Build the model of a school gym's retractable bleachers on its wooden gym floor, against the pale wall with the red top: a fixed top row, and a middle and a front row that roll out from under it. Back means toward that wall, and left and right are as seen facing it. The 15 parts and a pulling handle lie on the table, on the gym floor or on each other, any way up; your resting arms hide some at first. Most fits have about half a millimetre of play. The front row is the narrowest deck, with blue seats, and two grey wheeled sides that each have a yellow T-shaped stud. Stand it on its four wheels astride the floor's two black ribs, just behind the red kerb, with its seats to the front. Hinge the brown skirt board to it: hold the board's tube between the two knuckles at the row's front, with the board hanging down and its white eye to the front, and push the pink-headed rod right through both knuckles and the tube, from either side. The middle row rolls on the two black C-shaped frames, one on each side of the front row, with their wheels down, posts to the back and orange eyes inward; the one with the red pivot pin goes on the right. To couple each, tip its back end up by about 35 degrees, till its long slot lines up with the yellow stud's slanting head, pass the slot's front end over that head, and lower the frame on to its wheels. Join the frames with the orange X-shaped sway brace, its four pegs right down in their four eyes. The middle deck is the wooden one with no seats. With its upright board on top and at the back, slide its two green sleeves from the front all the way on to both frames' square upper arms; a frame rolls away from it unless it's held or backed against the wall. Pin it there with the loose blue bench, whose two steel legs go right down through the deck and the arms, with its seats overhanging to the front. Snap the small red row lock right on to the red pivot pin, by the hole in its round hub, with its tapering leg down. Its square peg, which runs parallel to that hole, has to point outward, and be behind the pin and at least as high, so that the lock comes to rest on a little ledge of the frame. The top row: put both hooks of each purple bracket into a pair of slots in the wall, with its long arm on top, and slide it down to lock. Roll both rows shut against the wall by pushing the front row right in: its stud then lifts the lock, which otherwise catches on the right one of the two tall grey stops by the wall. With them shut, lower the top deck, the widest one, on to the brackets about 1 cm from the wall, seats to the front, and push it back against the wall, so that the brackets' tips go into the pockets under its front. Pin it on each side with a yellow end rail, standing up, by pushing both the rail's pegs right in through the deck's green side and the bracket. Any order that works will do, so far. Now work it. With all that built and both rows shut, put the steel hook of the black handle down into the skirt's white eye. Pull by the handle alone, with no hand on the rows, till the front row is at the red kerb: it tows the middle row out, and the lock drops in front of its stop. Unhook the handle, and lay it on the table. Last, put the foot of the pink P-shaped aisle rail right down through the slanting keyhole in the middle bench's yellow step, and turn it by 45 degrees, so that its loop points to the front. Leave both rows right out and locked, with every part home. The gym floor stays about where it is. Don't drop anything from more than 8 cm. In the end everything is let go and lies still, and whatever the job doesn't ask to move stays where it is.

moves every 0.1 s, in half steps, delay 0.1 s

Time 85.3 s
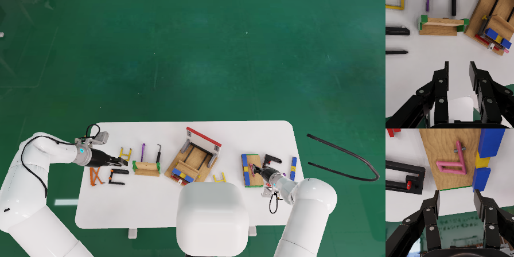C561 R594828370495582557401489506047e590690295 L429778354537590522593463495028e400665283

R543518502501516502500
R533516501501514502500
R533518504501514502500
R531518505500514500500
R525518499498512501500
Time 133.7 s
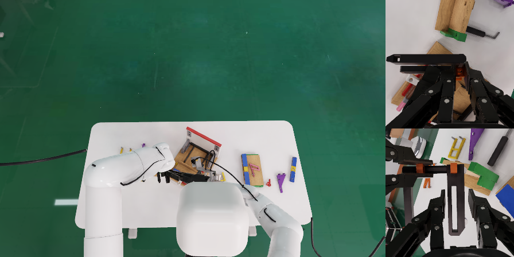C561 R471815357418541539555576535032e584745278 L468806363489595529484469594012e443679307

R491500505
R495498503
R497498502501500502468
R499498503501500502468
R499500498498500501478
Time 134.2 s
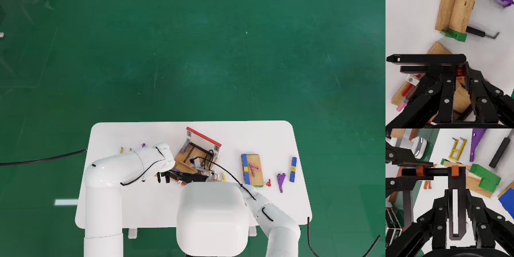C561 R470815358417541539554576535023e582745278 L468806363489595529484469594012e443679307

R500500500500500500478
R500500500500500500478
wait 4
L501498502500500500514
L503498501500500500509
L502498499500500500506
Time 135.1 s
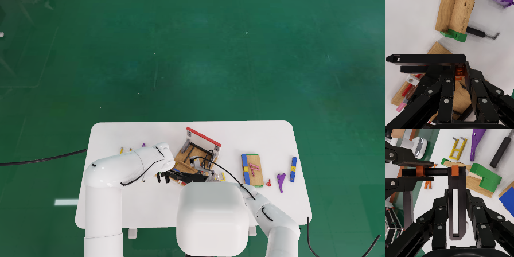C561 R470815358417541539554577535023e582745278 L468806363489595529484469594020e443679307

L502496499
L501482495
L504468491
L506448487
L504436484
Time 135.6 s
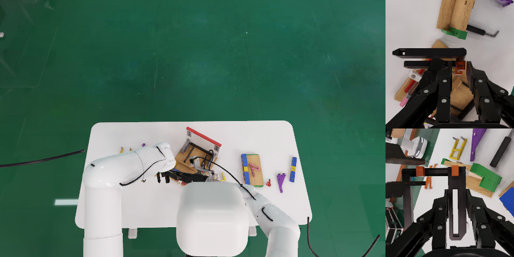C561 R470815358417541539554577535023e582745278 L469801360489595529484470594020e442676306

L503450498501488490500
L502472511500476481500
L499480517500470477500
L501478518499470475500
R504490502499506505490 L502476520499470475500
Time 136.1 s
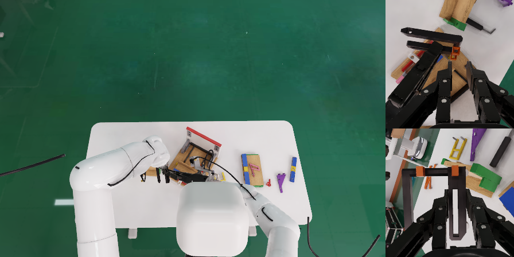C561 R470815358417541539554577535023e583746277 L471792361499596527463474589020e435671304

R507482503494512510490 L502474522497468476500
R508480505490518518490 L503474521497470476500
R508478509487522522490 L502474520498470478500
R502480508486524523490 L500476519500470477500
R500482507487524524490 L503474521500470477500
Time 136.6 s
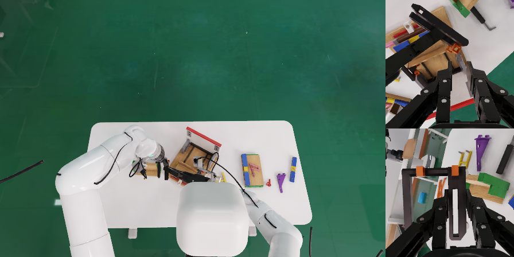C561 R470808361419531549546587521023e584751270 L473786366512596527437486576020e426672301

R502486508487524524490 L501474521497470476500
R498490504485524525490 L503474521499470475500
R493488504485524525490 L501478518499470475500
R493490504485524525490 L501480513498472478500
R495492503485524525490 L500484512499476482500
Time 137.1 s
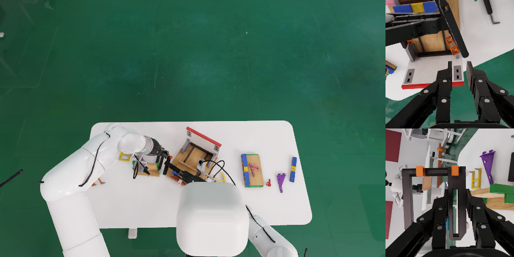C561 R472803365426520564528596503023e580760258 L474781370524592530417503556020e418673299

R494494501485522525490 L500490507501482486500
R491500496491512517490 L499496503499490491500e479510492
R490498499491514517490 L494498501
R495492508487522522490 L496502500
R490496499491514517490 L496502500
